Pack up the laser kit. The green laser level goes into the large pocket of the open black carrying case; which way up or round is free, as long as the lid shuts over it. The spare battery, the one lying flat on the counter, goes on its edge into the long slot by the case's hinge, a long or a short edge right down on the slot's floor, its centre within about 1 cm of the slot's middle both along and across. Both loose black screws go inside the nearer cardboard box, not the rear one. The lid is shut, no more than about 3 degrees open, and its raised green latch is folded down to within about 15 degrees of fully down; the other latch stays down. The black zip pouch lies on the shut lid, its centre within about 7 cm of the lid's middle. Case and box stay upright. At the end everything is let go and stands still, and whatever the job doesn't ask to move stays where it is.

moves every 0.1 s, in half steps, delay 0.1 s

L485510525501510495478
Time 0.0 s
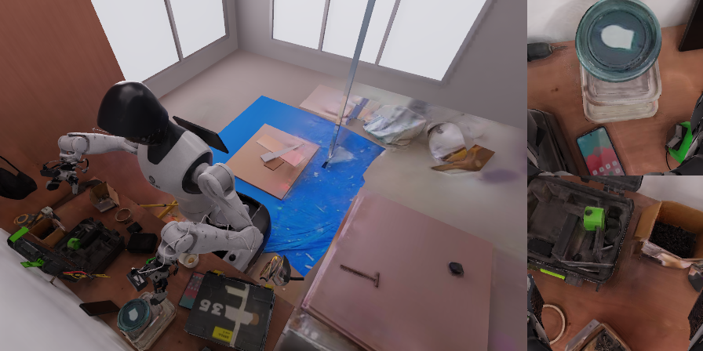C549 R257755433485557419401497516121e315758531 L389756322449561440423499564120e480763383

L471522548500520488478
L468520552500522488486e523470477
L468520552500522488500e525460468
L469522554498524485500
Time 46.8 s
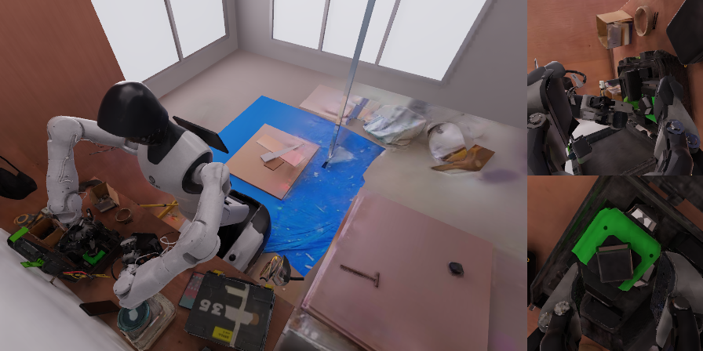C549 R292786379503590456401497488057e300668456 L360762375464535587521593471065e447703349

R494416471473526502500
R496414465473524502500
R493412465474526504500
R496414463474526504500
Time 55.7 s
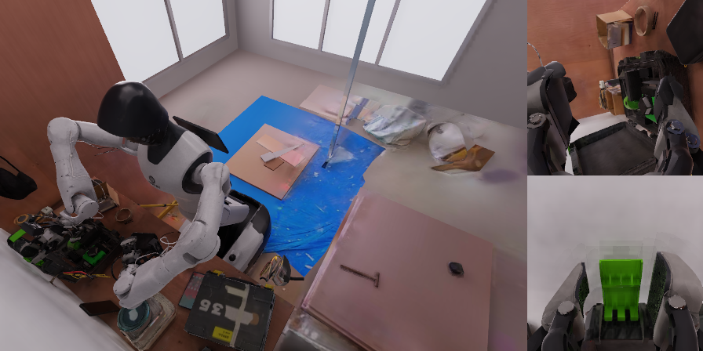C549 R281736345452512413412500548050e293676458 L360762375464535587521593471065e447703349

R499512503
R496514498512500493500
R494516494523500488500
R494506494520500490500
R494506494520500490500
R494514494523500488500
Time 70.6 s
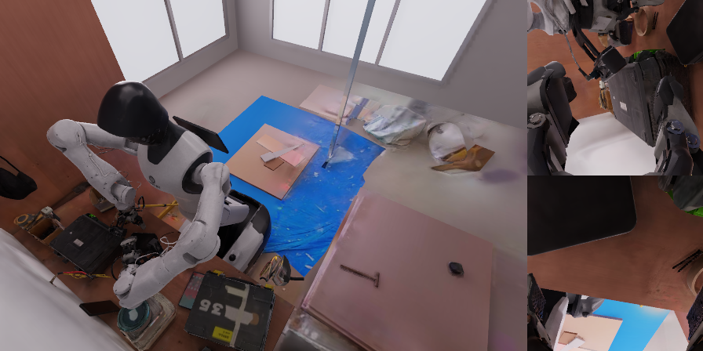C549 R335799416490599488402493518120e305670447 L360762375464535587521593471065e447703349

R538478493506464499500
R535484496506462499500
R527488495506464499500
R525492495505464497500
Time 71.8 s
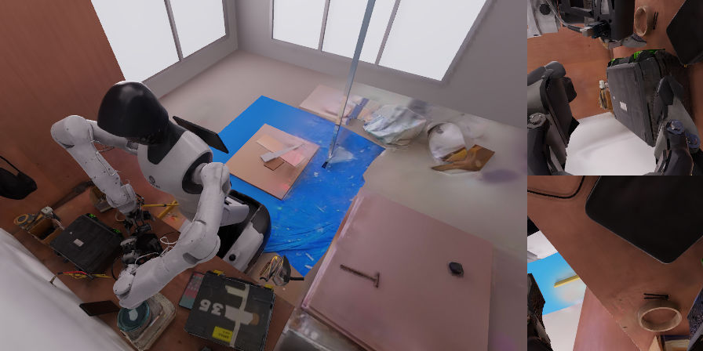C549 R347796412506600493420500440120e315664444 L360762375464535587521593471065e447703349

R492508495501466497500
R491508493501466497500
R490508492501464497500
R490508492501464497500e485514498
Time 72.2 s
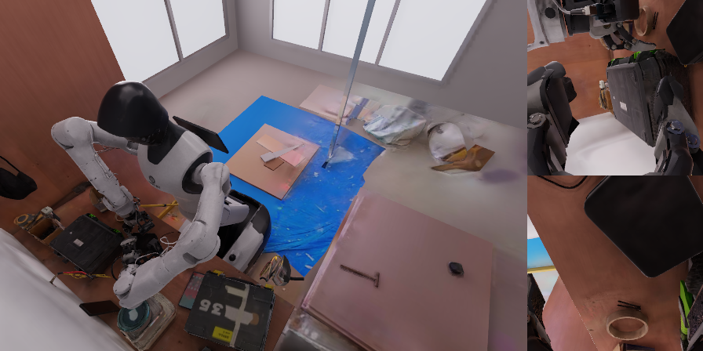C549 R346797410509599494437502423120e315665443 L360762375464535587521593471065e447703349

R489506490500466496500e479514501
R489506490500468496500
R486506488498466497500
R485506486498466497500
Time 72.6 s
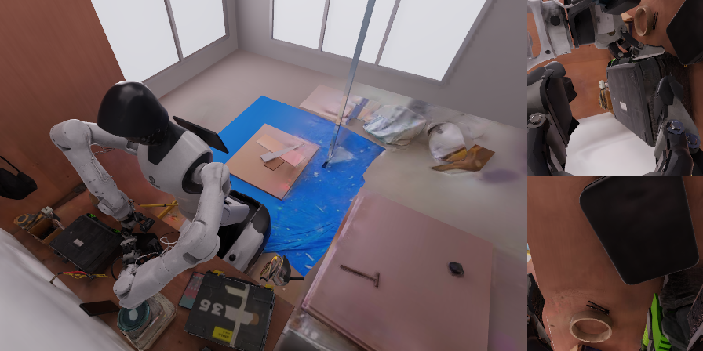C549 R344799408514599497463502407120e313667442 L360762375464535587521593471065e447703349

R485504486498470497500
R487504487498474497500
R489504490498480497500e480514502
R491504493499484498500e480512502
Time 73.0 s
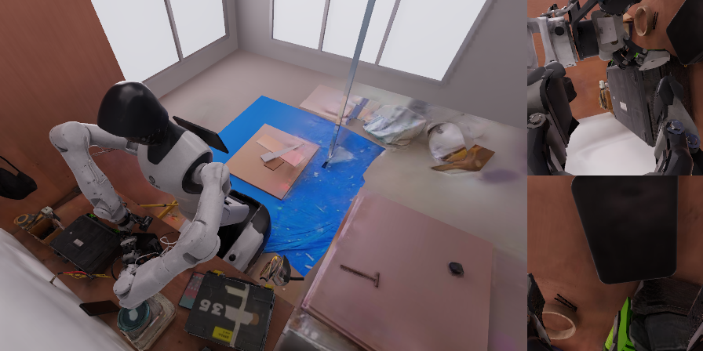C549 R341799405516599499483501401120e311669442 L360762375464535587521593471065e447703349

R494502494499486498500
R498502492498484497500
R495502491498484497500
R494502494499488498500
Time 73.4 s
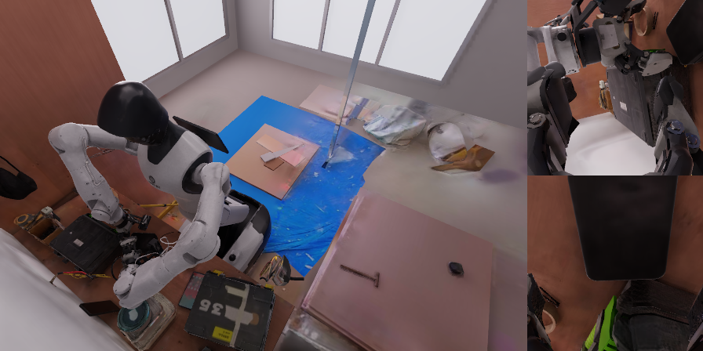C549 R340800403517598499494500400120e309671442 L360762375464535587521593471065e447703349

hold
hold
hold
hold
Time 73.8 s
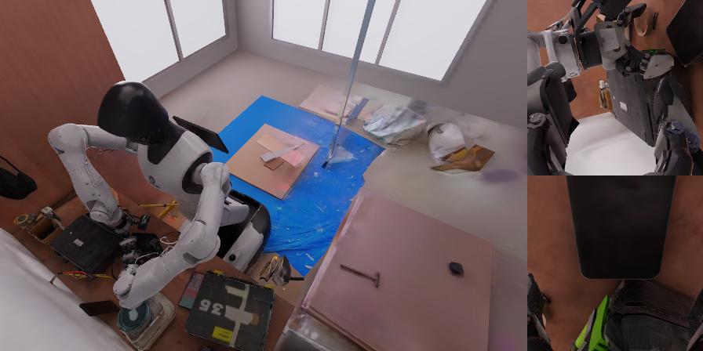C549 R339800403518598500498500400120e308672441 L360762375464535587521593471065e447703349

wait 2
R510526501
R516548500
R515540502
R510532501500502500500
R508532498
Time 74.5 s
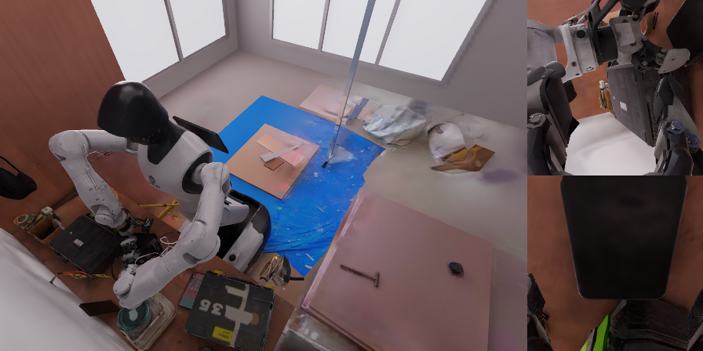C549 R341807402518598499497499400120e308677437 L360762375464535587521593471065e447703349

R507524500
R504522500
R503522498
R503522501
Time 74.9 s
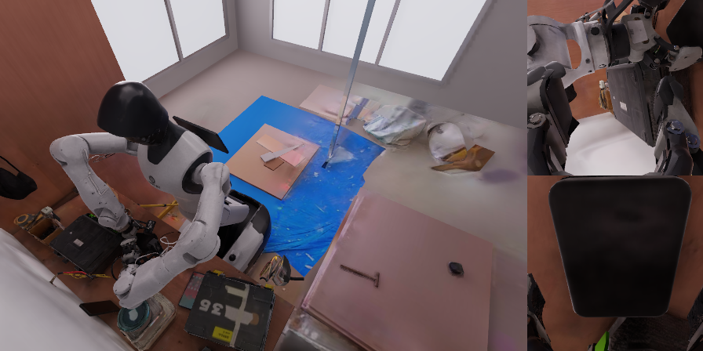C549 R343812403518598499496500400120e308680435 L360762375464535587521593471065e447703349

R502512499
R502510499
R501510497
R502512499e493514497
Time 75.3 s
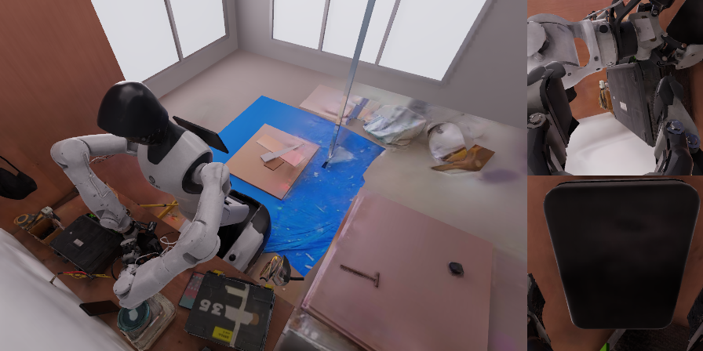C549 R343814403518598499496500400120e308682433 L360762375464535587521593471065e447703349

R502512499e493514497
R505510497
R502508496
R502504496
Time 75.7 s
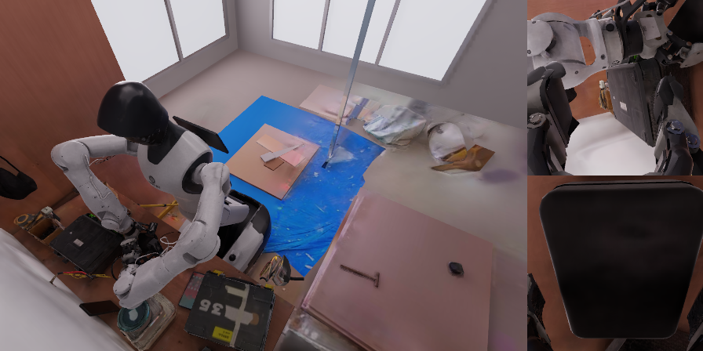C549 R343817403518598499496500400120e307685432 L360762375464535587521593471065e447703349

hold
hold
hold
R501500497500498500460
R502500499500498500460
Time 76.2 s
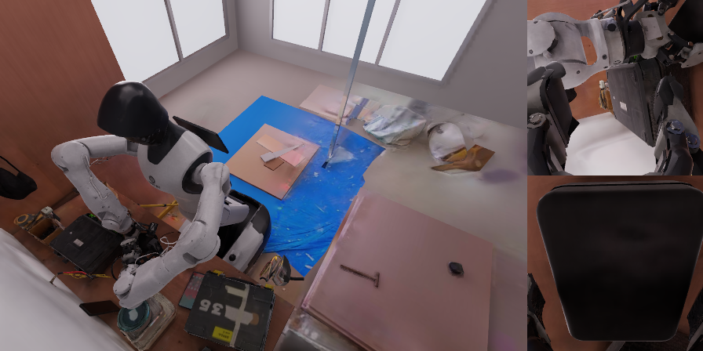C549 R343817403518598499496500400108e307685432 L360762375464535587521593471065e447703349

R502500499500500500460
R503500501500500500460
R503500501500500500460
R503500501500500500460
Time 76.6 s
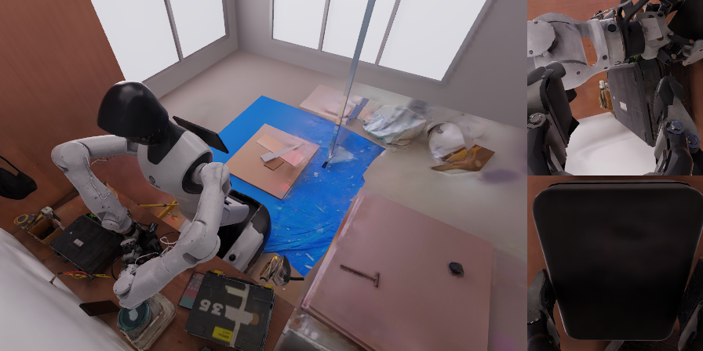C549 R343817402518598499497500400103e308685432 L360762375464535587521593471065e447703349

R502494503
R503488505
R504472507
R505460509
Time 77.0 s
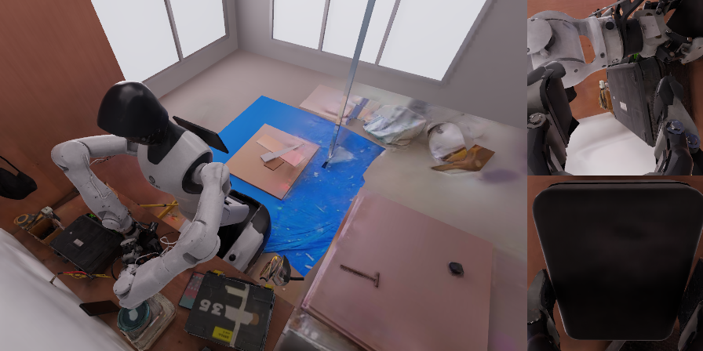C549 R344815404518598500497500400103e308683433 L360762375464535587521593471065e447703349

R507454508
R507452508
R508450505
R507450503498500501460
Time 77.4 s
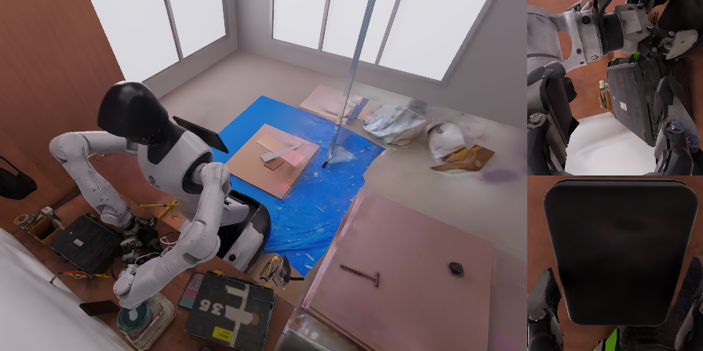C549 R345807406518598500497501400086e308677437 L360762375464535587521593471065e447703349

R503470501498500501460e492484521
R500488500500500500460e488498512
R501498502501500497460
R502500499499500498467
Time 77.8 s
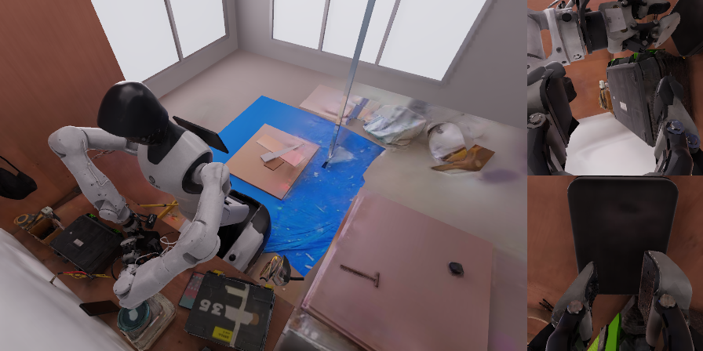C549 R346802406517598500497500400020e307674441 L360762375464535587521593471065e447703349

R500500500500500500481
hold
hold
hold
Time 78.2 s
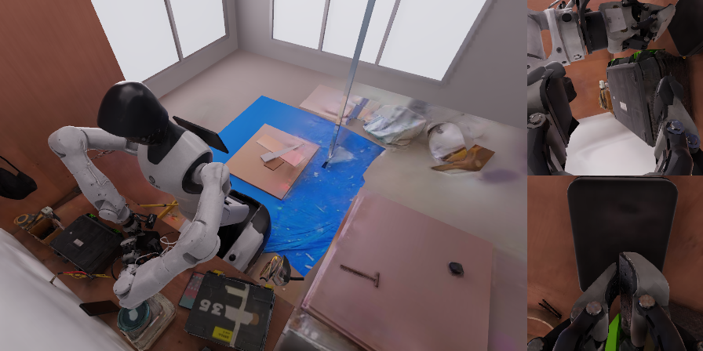C549 R346802406517598499497500400000e307674441 L360762375464535587521593471065e447703349

R500504500500502500540
R497510499500502500540
R497514499500502500540
R496514500500502500540
R496514500500502500540
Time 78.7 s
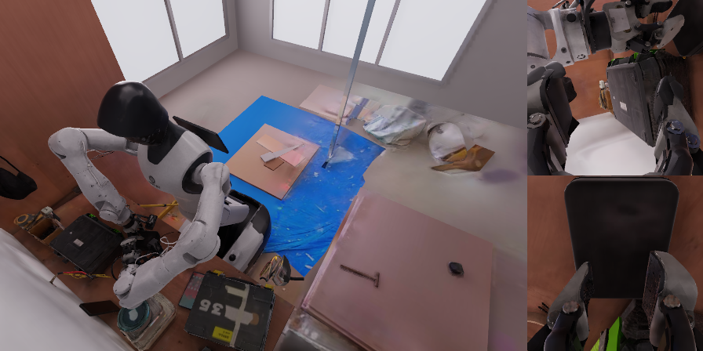C549 R345804406518598499495500400055e307675440 L360762375464535587521593471065e447703349

R495514499500502500540
R495514499500502500540
R496514500500502500536
R496514500500502500522
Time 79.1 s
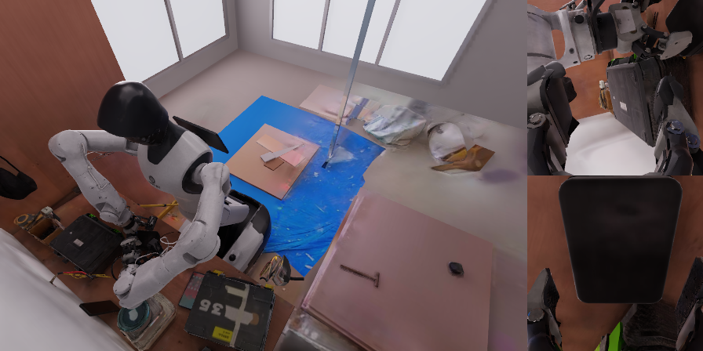C549 R345807406518598499494500400112e306677438 L360762375464535587521593471065e447703349

R496514500500502500508
R498522501
R503530501
R503520501
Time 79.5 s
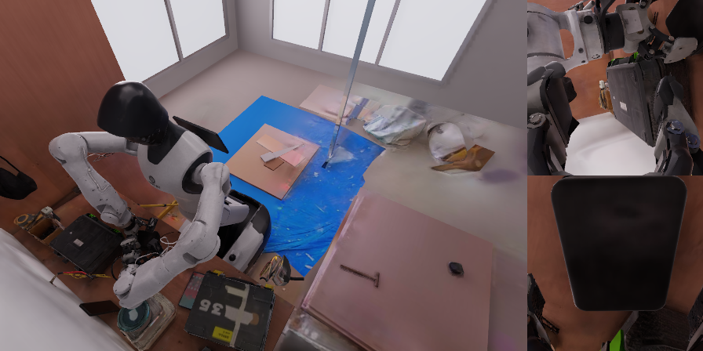C549 R345811406518598499493500400120e306680437 L360762375464535587521593471065e447703349

R503518501
R502520499
R501522502
R500514500e492516498
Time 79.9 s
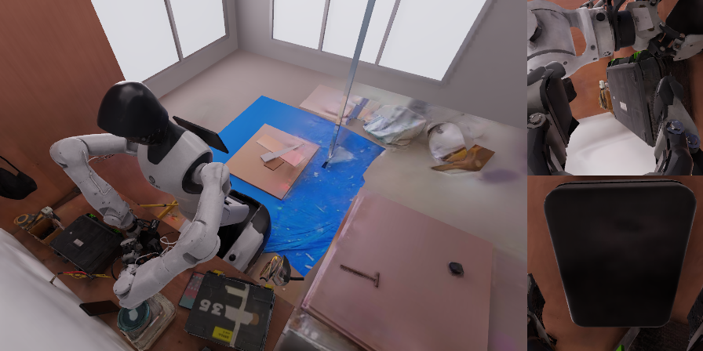C549 R345814406518598499493500400120e306683435 L360762375464535587521593471065e447703349

R500510500e492514498
R502510499
R502512499
R502512499
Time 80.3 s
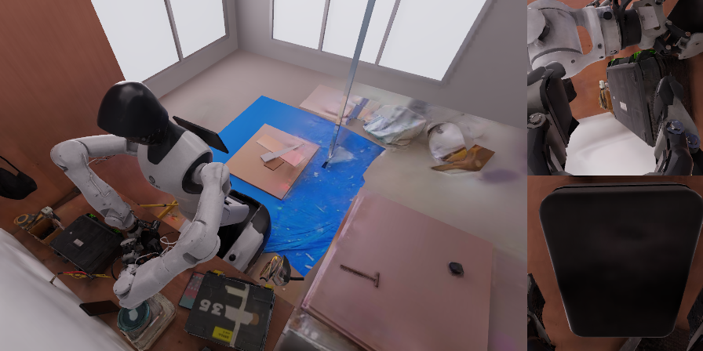C549 R346816406518598499493500400120e305685434 L360762375464535587521593471065e447703349

R500512500
R499510498
R497506499
hold
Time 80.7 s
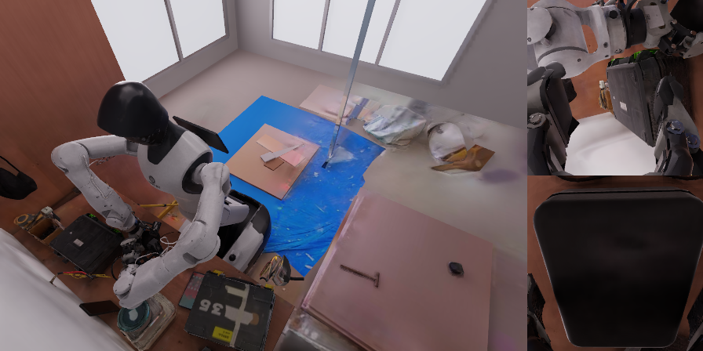C549 R346818406518598499493500400120e305687433 L360762375464535587521593471065e447703349

hold
hold
R499502498500500500460
R500500500500500500460
R500500500500500500460
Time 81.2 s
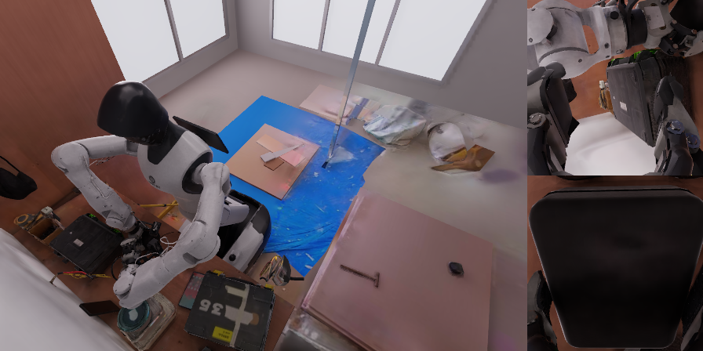C549 R346818406518598499493500400107e305687433 L360762375464535587521593471065e447703349

R501500502500500500460
R501500502500500500460
R500500500500500500460
hold
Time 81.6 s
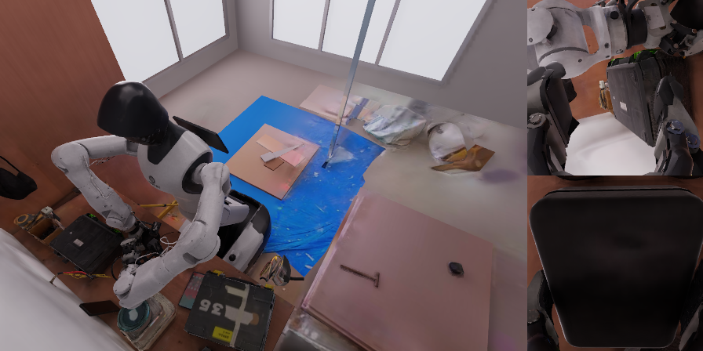C549 R346818406518598499493500400105e305687433 L360762375464535587521593471065e447703349

hold
R499494503
R499488503
R497474502
R496462500
R498454497
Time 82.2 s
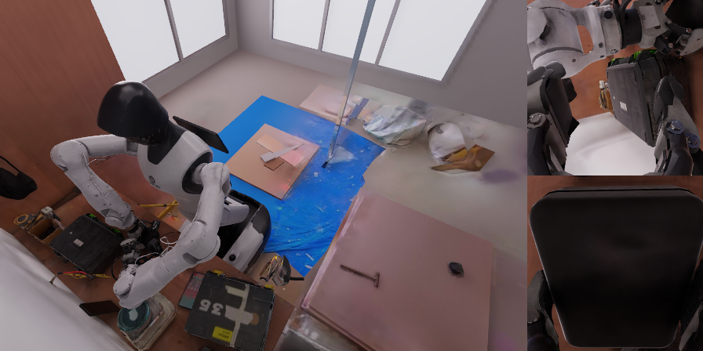C549 R345814406517598499493501400105e305684435 L360762375464535587521593471065e447703349

R498452497
R498470497
R500488496
hold
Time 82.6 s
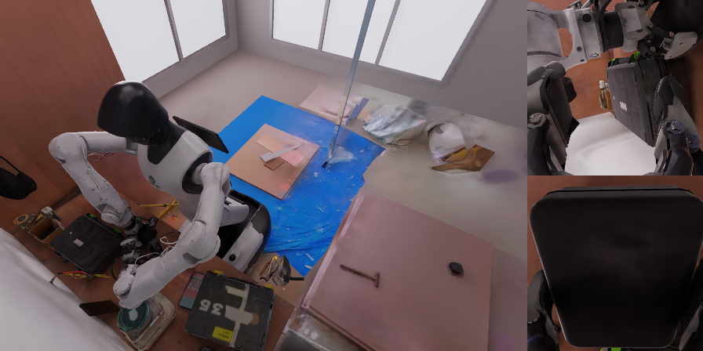C549 R345809406517598499493500400105e305678439 L360762375464535587521593471065e447703349

hold
R510452497499492498490
R517404494497484499490
R508380481493480500490
R493380481496478500490
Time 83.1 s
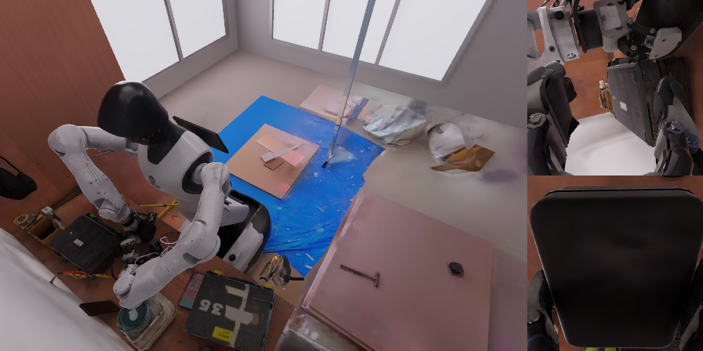C549 R347794406518598501503501400105e305671446 L360762375464535587521593471065e447703349

R457396475496480500490e473470575
R431412467493480500490e455492573
R423446469495488499490
R427472476497492499490
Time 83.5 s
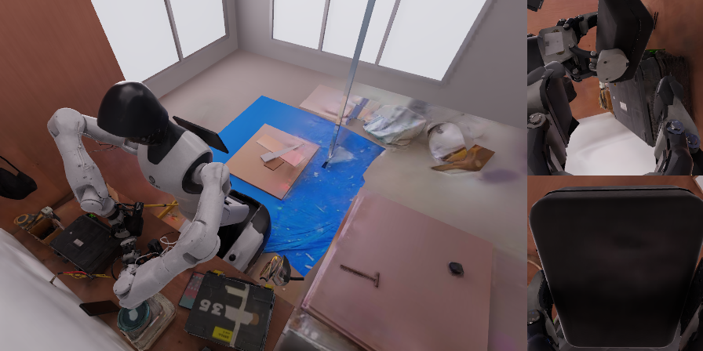C549 R336777402517598502518499402105e301666458 L360762375464535587521593471065e447703349

R430488484499494498490
R454494490e494500513
R454498490499500498490e502494508
R434498491499496503490
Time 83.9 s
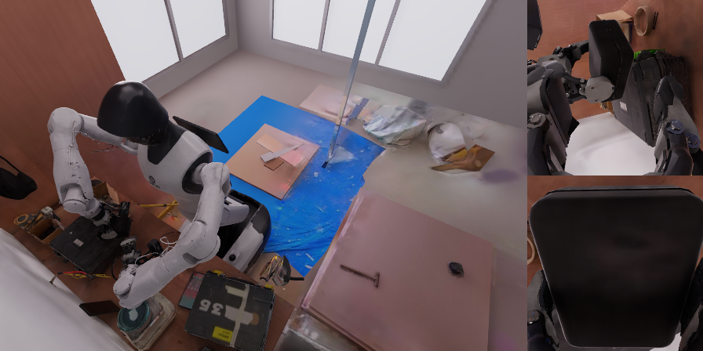C549 R325775400518598503522499402105e296669462 L360762375464535587521593471065e447703349

R423500488
R452502494499500498490
R454504493e505496497
R440506494500498500490e509494492
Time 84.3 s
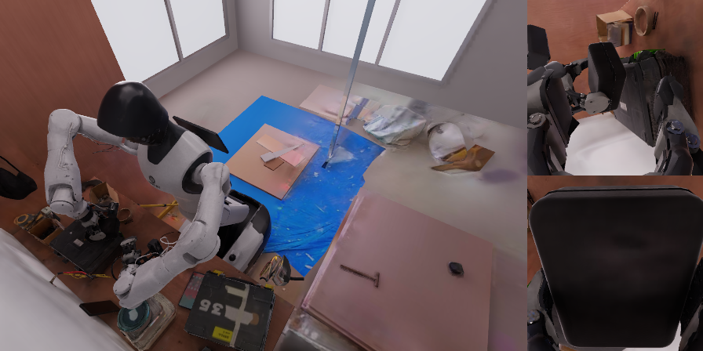C549 R313776398519598502524497403105e293672464 L360762375464535587521593471065e447703349

R420506495
R448504494
R450508498502500499490
R438510498e514494477
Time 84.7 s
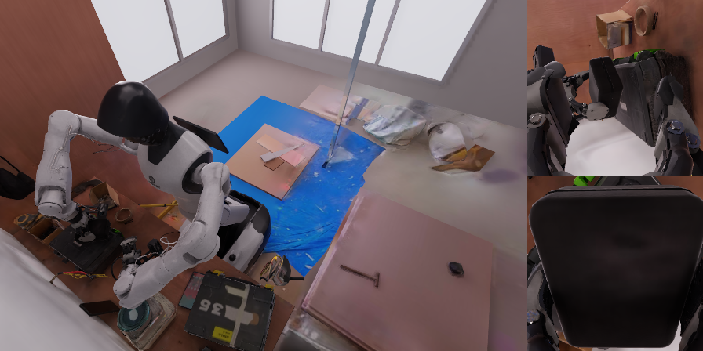C549 R301776397517598503526499403105e293672463 L360762375464535587521593471065e447703349

R428512497e520490472
R450506502
R462508499
R464510498e515496475
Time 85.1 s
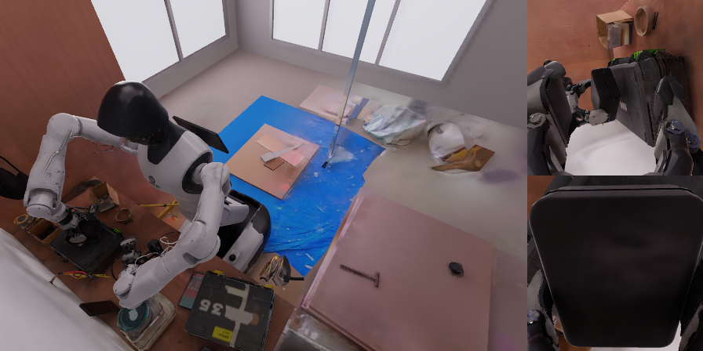C549 R291778397518598503525499403105e295672459 L360762375464535587521593471065e447703349

R461512500e521494469
R474506504
R483510503503504501490
R488516500
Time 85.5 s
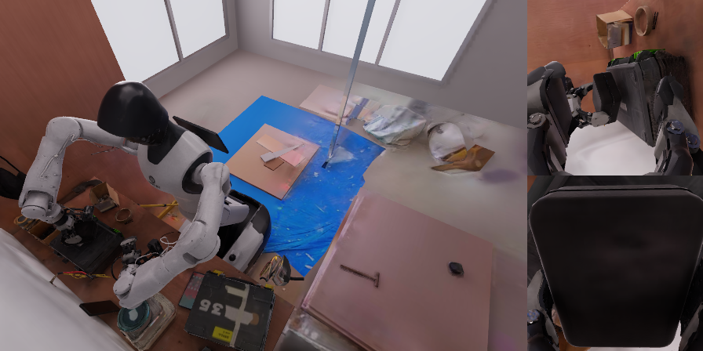C549 R285780396517598503524499403105e297672455 L360762375464535587521593471065e447703349

R488518500e512502477
R493512500e517496478
R495508503
R498510501
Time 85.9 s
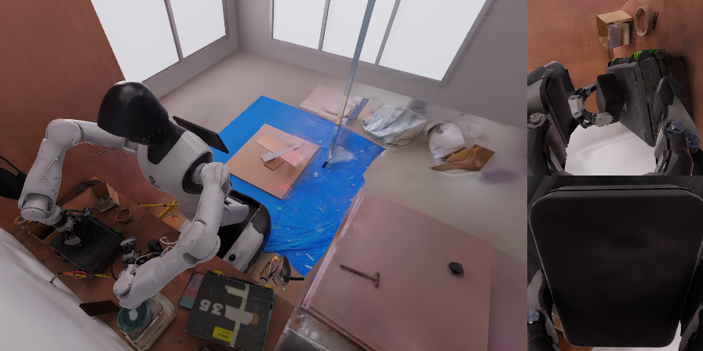C549 R284783396517598504524499403105e298673452 L360762375464535587521593471065e447703349

R500512500
R500512500
R500512500e511500484
R500508500e514496485
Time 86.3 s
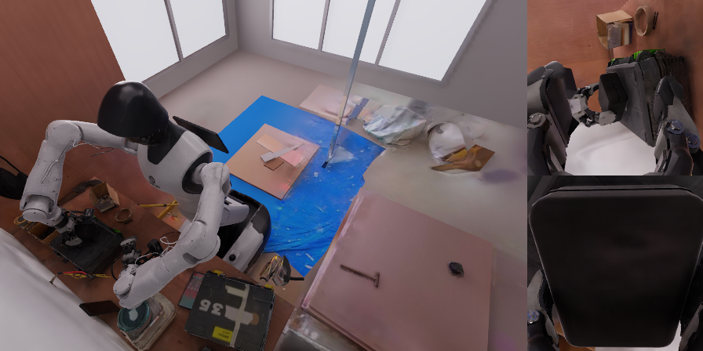C549 R284785396518598503524499403105e299673451 L360762375464535587521593471065e447703349

R497502502
hold
hold
hold
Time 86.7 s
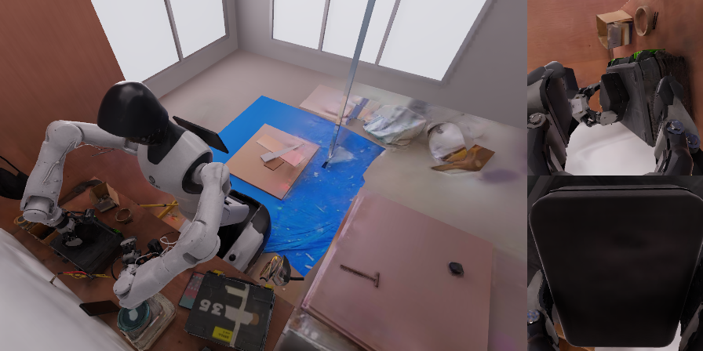C549 R283785396517598504524499403105e300673450 L360762375464535587521593471065e447703349

hold
R500500500500500500517
R500500500500500500517
R500500500500500500514
hold
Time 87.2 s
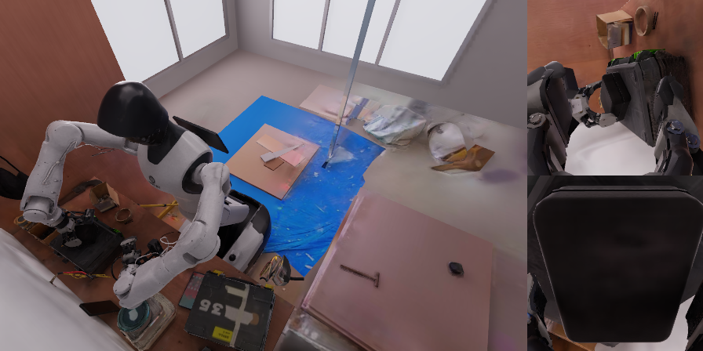C549 R283785396517598504524499403118e300673450 L360762375464535587521593471065e447703349

hold
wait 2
R500478500
R500456500
R503442510
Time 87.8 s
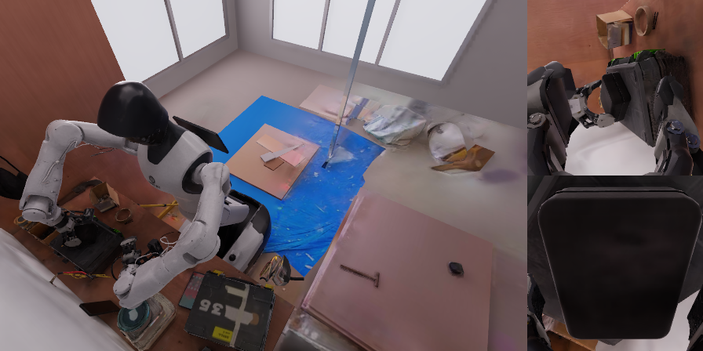C549 R284783397518598504523499403120e301671450 L360762375464535587521593471065e447703349

R512444521
R509466515
R501488506e511488503
Re507496496
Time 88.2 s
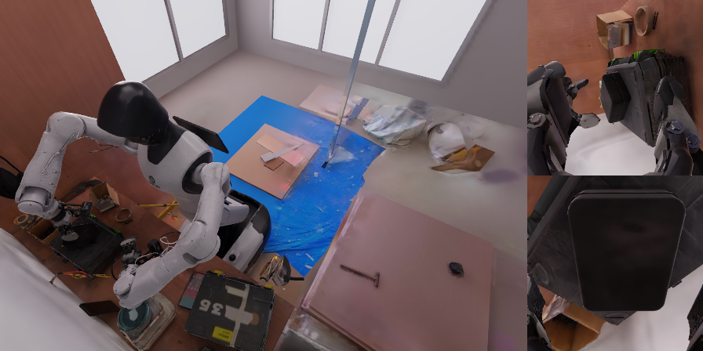C549 R285774399518598503524499403120e303666454 L360762375464535587521593471065e447703349

hold
hold
hold
R523496519498500501460
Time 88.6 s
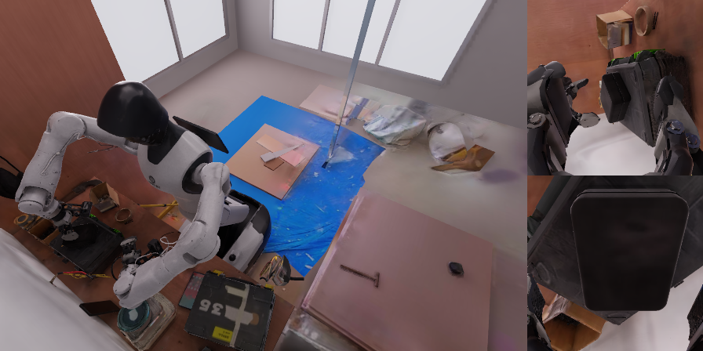C549 R285774399517598504524499403120e305664456 L360762375464535587521593471065e447703349

R544494539495500503460
R555490549493500504460
R535492531497500502463
R533498532497500502475
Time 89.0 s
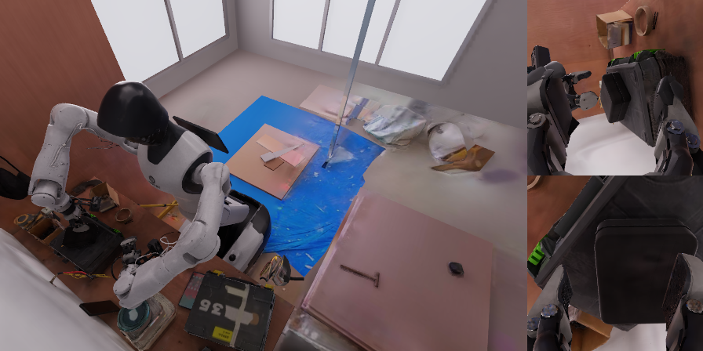C549 R294773406515599501524497403064e307659463 L360762375464535587521593471065e447703349

R541506541493502504488
R554508551493502504500
R533504532
R526516531498502504500
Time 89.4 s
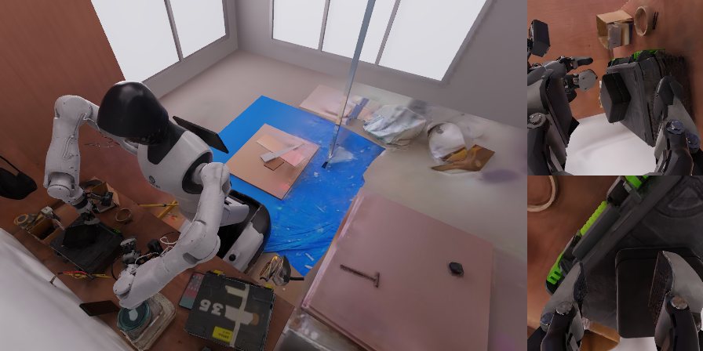C549 R302774414512599497523494403053e310655469 L360762375464535587521593471065e447703349

R528532539497504507500
R541542552499504505500
R532550546500506507500
R525558541501508509500
